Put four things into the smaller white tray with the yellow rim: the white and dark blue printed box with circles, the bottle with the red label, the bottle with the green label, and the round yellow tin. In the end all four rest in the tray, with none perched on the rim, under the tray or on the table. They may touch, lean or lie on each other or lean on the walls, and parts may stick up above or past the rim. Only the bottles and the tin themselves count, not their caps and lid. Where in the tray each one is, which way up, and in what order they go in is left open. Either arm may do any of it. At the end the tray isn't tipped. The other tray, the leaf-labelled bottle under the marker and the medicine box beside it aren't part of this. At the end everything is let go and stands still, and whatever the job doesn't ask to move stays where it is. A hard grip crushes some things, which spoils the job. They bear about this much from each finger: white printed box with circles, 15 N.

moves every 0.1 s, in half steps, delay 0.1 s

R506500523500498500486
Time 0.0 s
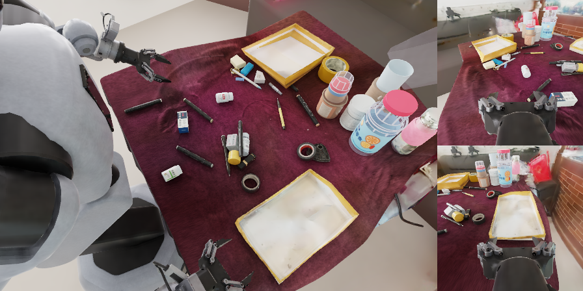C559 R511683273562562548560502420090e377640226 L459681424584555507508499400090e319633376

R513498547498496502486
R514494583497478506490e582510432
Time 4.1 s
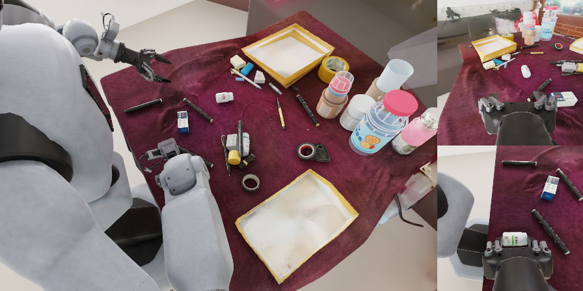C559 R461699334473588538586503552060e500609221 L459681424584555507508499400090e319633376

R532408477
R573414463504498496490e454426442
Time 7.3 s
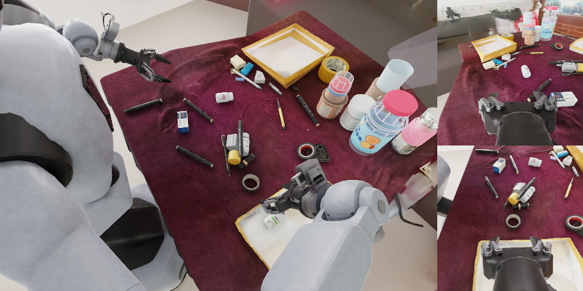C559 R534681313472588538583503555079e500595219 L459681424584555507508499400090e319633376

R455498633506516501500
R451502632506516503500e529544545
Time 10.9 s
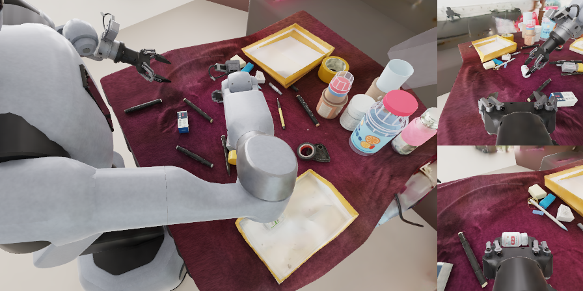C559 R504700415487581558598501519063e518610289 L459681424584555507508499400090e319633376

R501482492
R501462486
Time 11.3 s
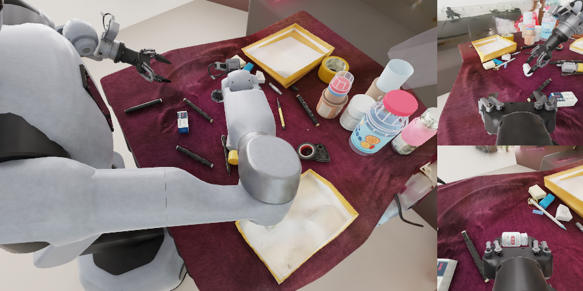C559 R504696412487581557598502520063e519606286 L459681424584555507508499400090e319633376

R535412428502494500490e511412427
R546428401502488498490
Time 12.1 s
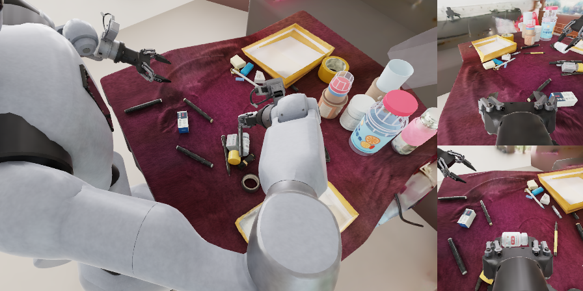C559 R524679370475581554592502539063e517586252 L459681424584555507508499400090e319633376

R578498378500484498490e480522436
R579498380502486500490
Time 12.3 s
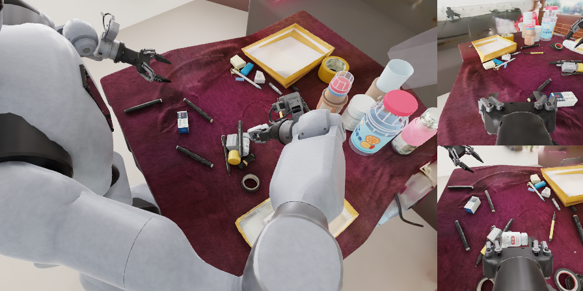C559 R533679354471581551588502547063e515586245 L459681424584555507508499400090e319633376

R577496384502486500490
R579502380500486498490
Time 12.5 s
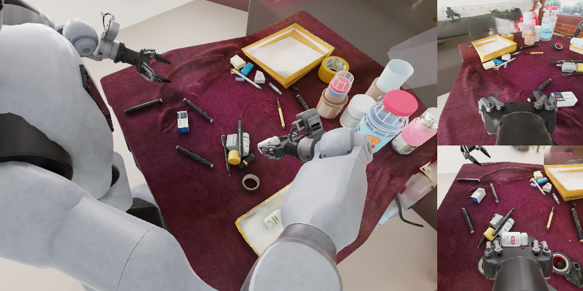C559 R539678345468580550585502552063e514587241 L459681424584555507508499400090e319633376

R576514378500488498490e492528481
R576526378500488500490e497536488
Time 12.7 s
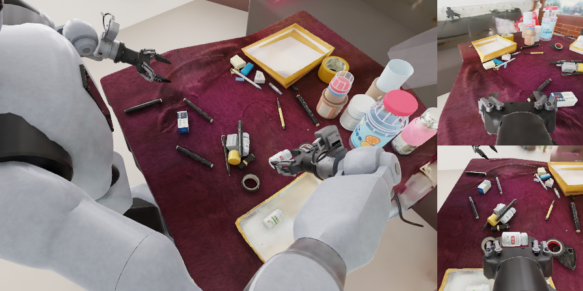C559 R546679332465581547582502558063e513589239 L459681424584555507508499400090e319633376

R566546399500494500490
R558562420500500498490
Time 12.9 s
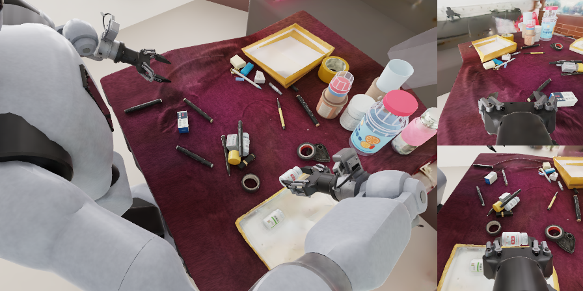C559 R553682320462581546579502561062e513592238 L459681424584555507508499400090e319633376

R531570453
R518572474
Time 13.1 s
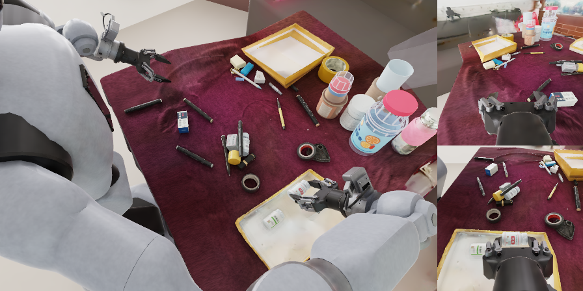C559 R557689313463581546578501562062e513596240 L459681424584555507508499400090e319633376

R505556491
R504540496
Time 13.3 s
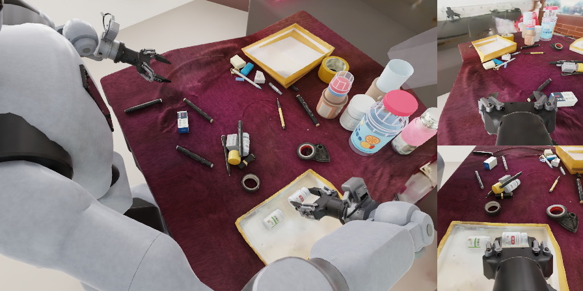C559 R558696312463581546579502562062e514600242 L459681424584555507508499400090e319633376

R504520500500500500514
R502508500500500500513
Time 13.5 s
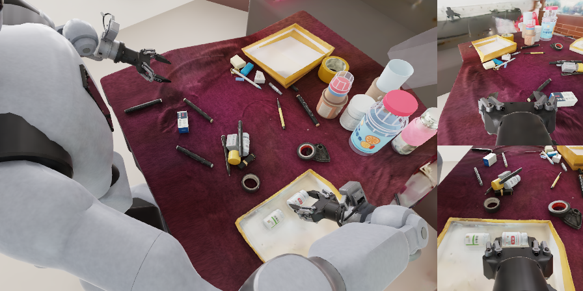C559 R558699311462581545579502562064e514602243 L459681424584555507508499400090e319633376

R502500500500500500510
Re503490506
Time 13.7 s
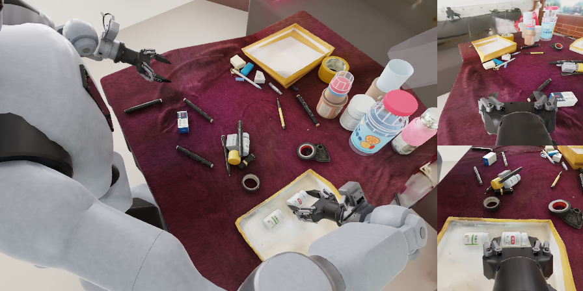C559 R558699311462581545579502562073e514602243 L459681424584555507508499400090e319633376

Re503490506
R504500498
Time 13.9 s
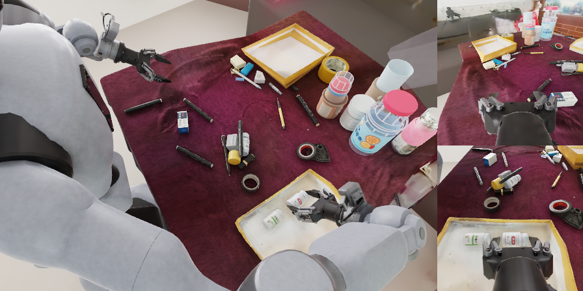C559 R558700311462581545579502562074e515601244 L459681424584555507508499400090e319633376

hold
hold
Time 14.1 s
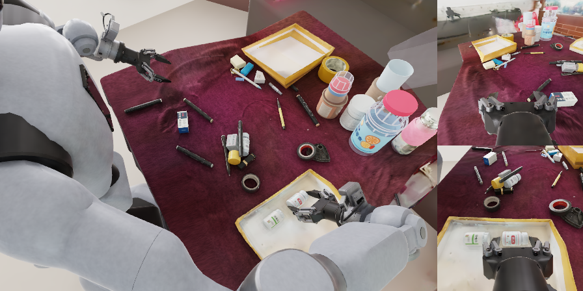C559 R558699311462581545579502562074e515601244 L459681424584555507508499400090e319633376

hold
hold
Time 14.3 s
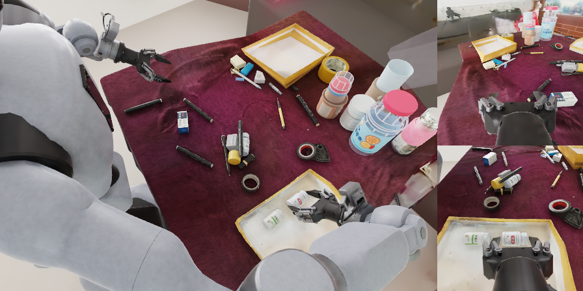C559 R558699311462581545579502562074e515601244 L459681424584555507508499400090e319633376

hold
R504478498
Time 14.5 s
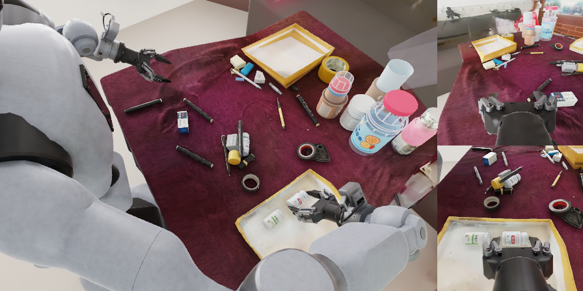C559 R558700311462581545579502562074e515601244 L459681424584555507508499400090e319633376

R505456493
R488426503500500498476
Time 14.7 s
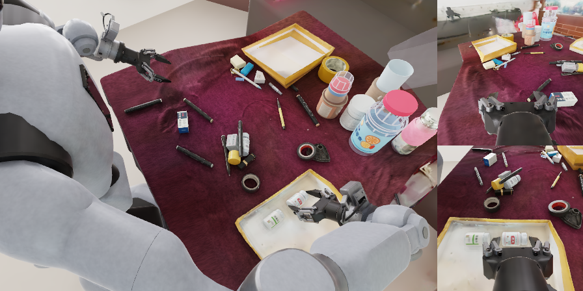C559 R559696310462581545579502562074e514598242 L459681424584555507508499400090e319633376

R469408515500502500476
R430420547500504500483
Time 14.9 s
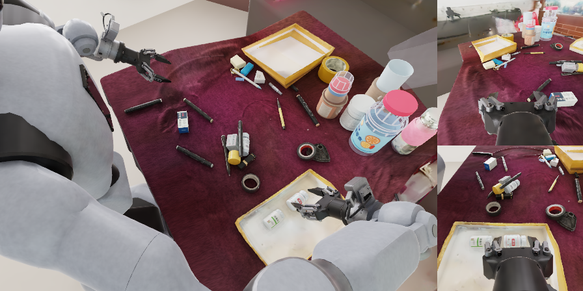C559 R558689311463581545579502561061e513595239 L459681424584555507508499400090e319633376

R398446568498510498500
R373474579498512498500
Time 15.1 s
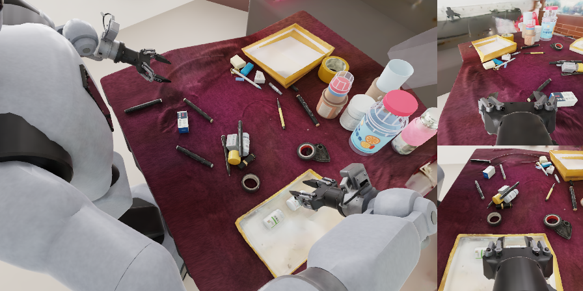C559 R552682316466582547582501557051e510589234 L459681424584555507508499400090e319633376

R369488579498514498500
R367498578496514500500
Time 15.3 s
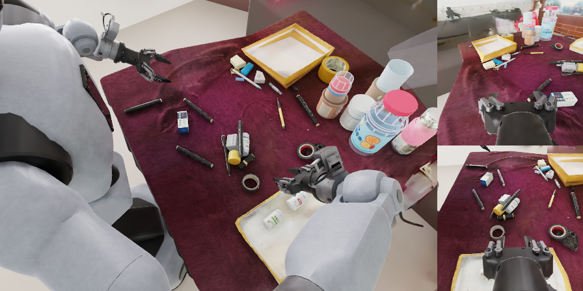C559 R540679325471583548586501551051e507587228 L459681424584555507508499400090e319633376

R367500579496514500500e488520481
R371502581494516499500e497530492
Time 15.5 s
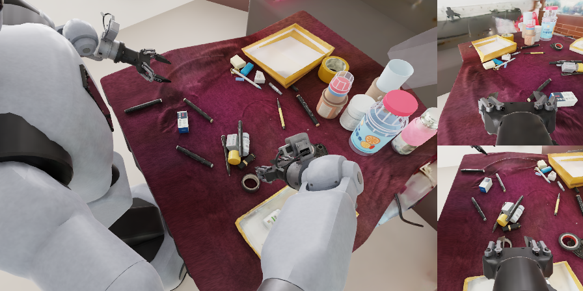C559 R525680335476585548590501543051e505587226 L459681424584555507508499400090e319633376

R370500583496518498500
R367498581496516500500
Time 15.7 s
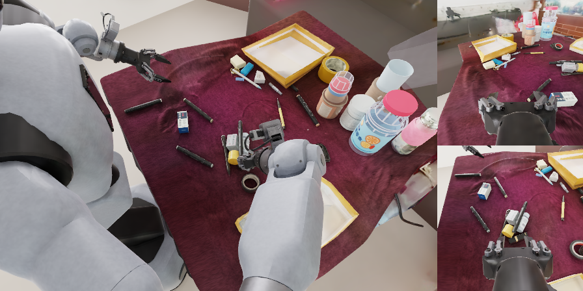C559 R517680341480586548593501537051e505590226 L459681424584555507508499400090e319633376

R367500579496514500500
R371502579496516500500
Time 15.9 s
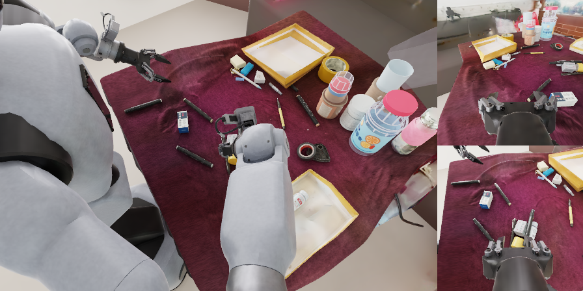C559 R502680352486587548596501527051e509592231 L459681424584555507508499400090e319633376

R369502579496516500500
R380510570494512499500e551482626
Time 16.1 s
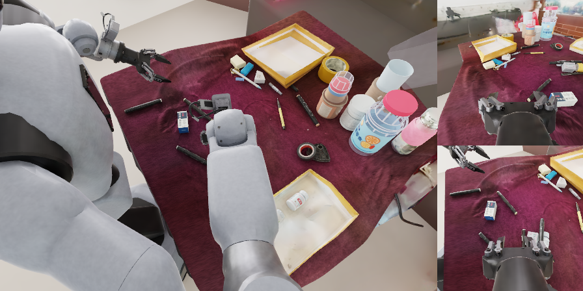C559 R492680359488587548598502521051e512593238 L459681424584555507508499400090e319633376

R386514568494508499500e541508633
R407518559
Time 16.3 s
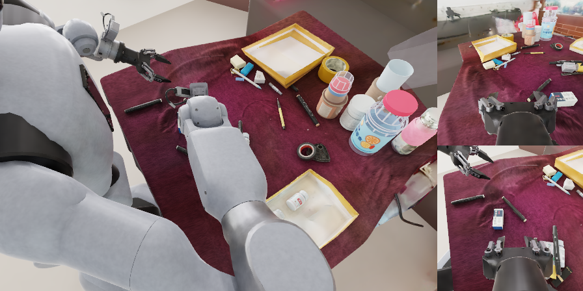C559 R479682368492588546599501514051e518592254 L459681424584555507508499400090e319633376

R421520556500500502500
R454524543
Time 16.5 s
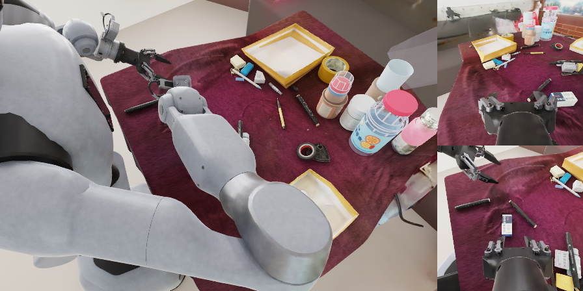C559 R472683373492588546599501515051e520595262 L459681424584555507508499400090e319633376

R473526531e505482568
R491516515e502470542
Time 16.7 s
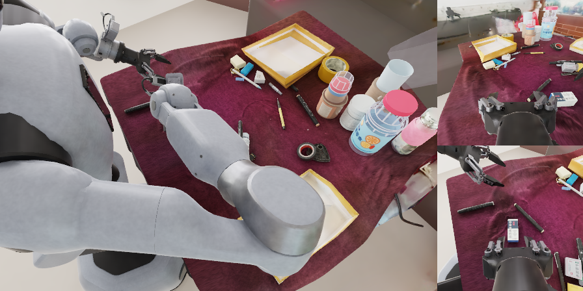C559 R467686378491588547599503514051e521595271 L459681424584555507508499400090e319633376

R502508500
R502504498
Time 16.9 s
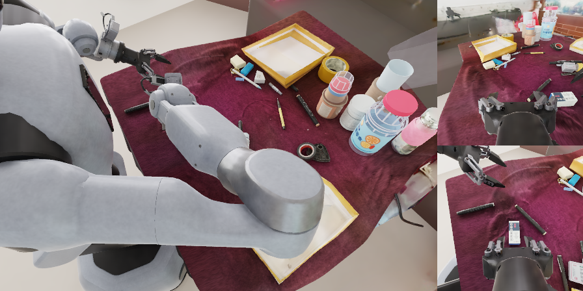C559 R467687378492588547599502515051e521593273 L459681424584555507508499400090e319633376

hold
hold
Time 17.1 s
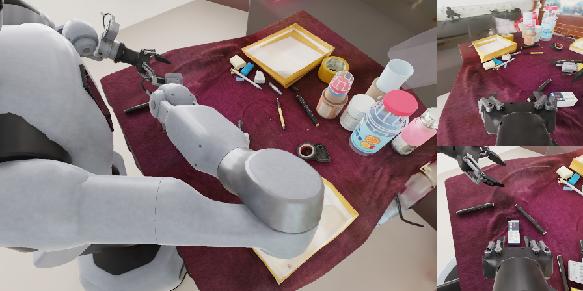C559 R467687378492588546599502514051e521594273 L459681424584555507508499400090e319633376

hold
R497518508
R496538519
R495554527e498504557
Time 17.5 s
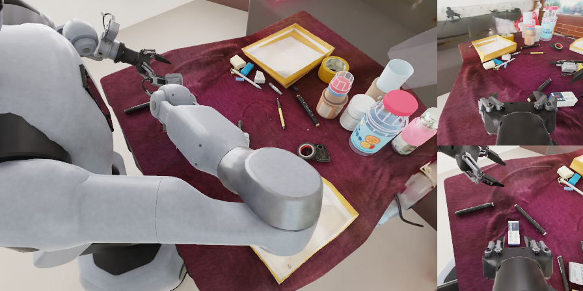C559 R467689380492588547599501514051e521594275 L459681424584555507508499400090e319633376

R495560531e496502563
R502548522
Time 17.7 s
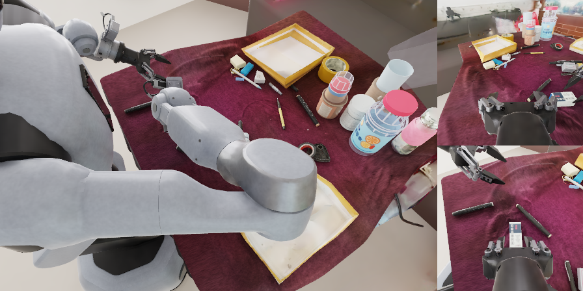C559 R466695383491588547599502514051e521596280 L459681424584555507508499400090e319633376

R502534516
R499518508498500500495
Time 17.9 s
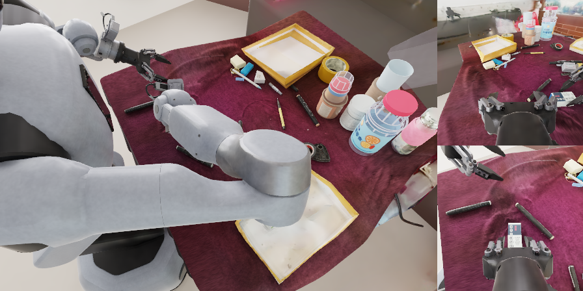C559 R466699385492588546599502514051e520597284 L459681424584555507508499400090e319633376

R498508502498500500495e498488516
R498502500500500500495e499486512
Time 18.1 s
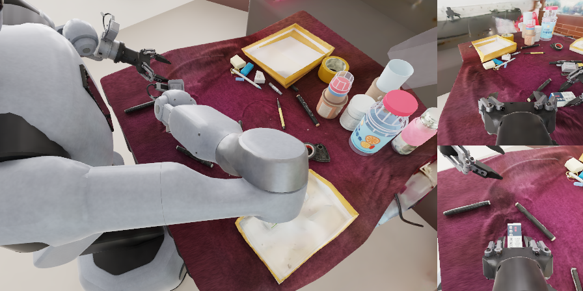C559 R466701386492588546599502514048e520597286 L459681424584555507508499400090e319633376

R502500500500500500495
R500500500500500500495
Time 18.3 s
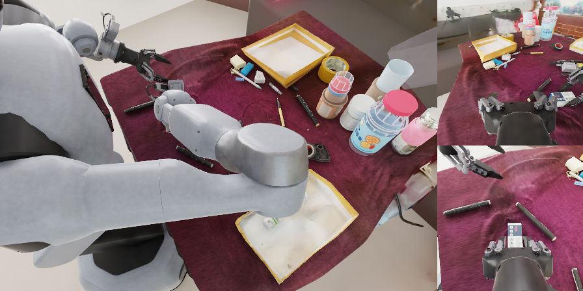C559 R466701386491588546599502514044e520596287 L459681424584555507508499400090e319633376

R500500500500500500495
R500500500500500500495
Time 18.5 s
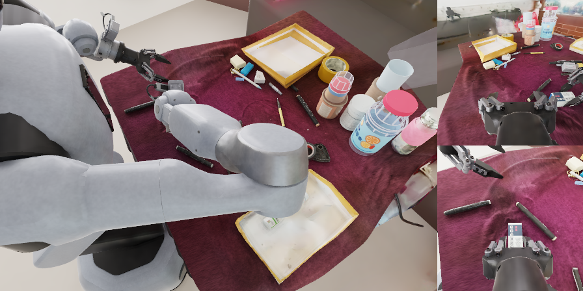C559 R466701386492589546599502514042e520596287 L459681424584555507508499400090e319633376

R500500500500500500495
R500500500500500500495
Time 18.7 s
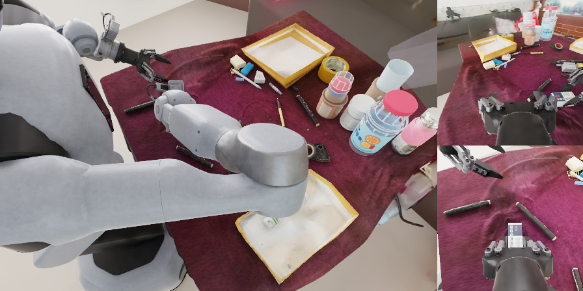C559 R466701386492589546599502514039e520596287 L459681424584555507508499400090e319633376

R500500500500500500495
R500500500500500500495
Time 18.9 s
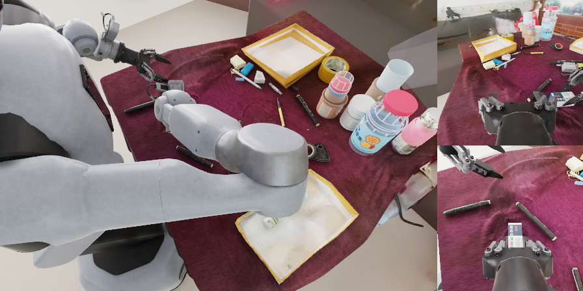C559 R466701386492589546599502514035e520596287 L459681424584555507508499400090e319633376

hold
hold
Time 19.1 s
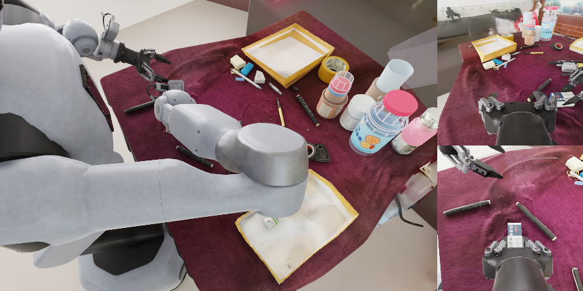C559 R466701386492589546599502514033e520596287 L459681424584555507508499400090e319633376

hold
R500480496500500500495
R501458490500500500495
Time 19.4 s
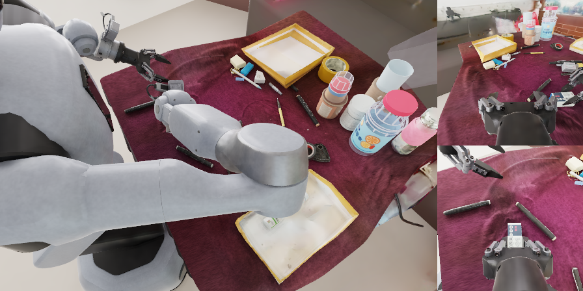C559 R466700385492589545599502514033e520595286 L459681424584555507508499400090e319633376

R510428475500498500495
R516408462502498500508
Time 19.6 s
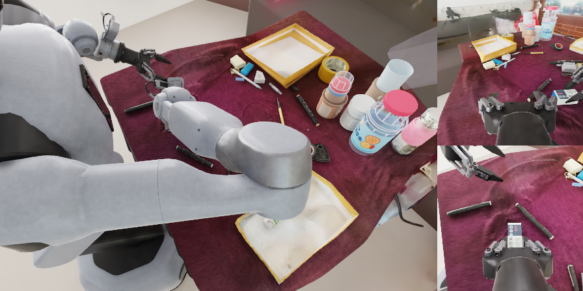C559 R466696384491589545599502514033e520592284 L459681424584555507508499400090e319633376

R540412434502494500500
R555428408502490500500e479404371
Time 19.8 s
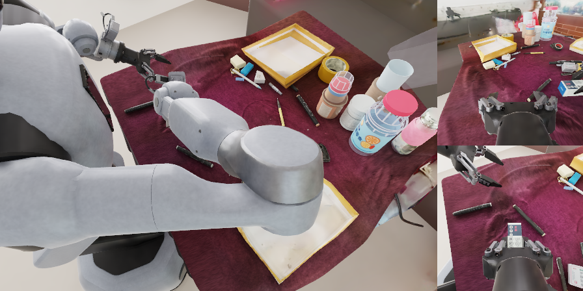C559 R469687379491589545599502516033e520584276 L459681424584555507508499400090e319633376

R578456392500488498500e466416361
R581478387500484498500
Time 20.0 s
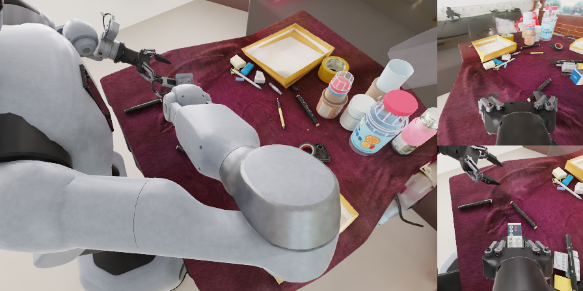C559 R476680369488588546598502520033e518576262 L459681424584555507508499400090e319633376

R587494385498486500500
R587498387498486500500
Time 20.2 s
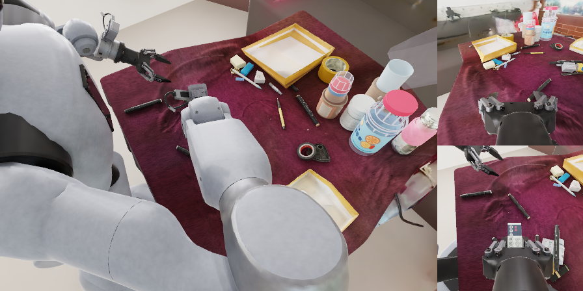C559 R484678357485588545596502527033e513571248 L459681424584555507508499400090e319633376

R593500388500486500500
R593502388500486500500
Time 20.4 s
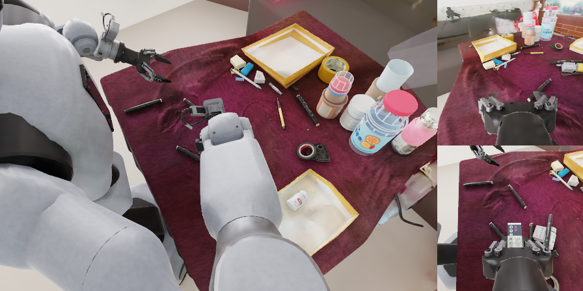C559 R493678345482588543594502534033e507569236 L459681424584555507508499400090e319633376

R595502388500486498500
R596500390500486498500
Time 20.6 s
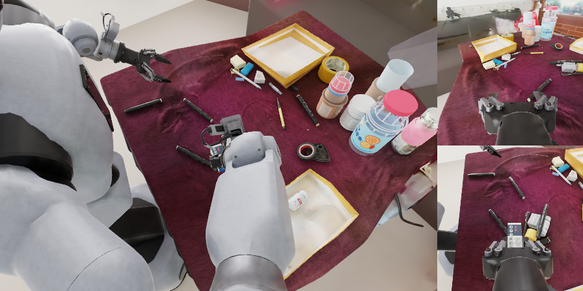C559 R502678334479588542591502540033e502568227 L459681424584555507508499400090e319633376

R595502388500486500500
R597502388500486500500e469536451
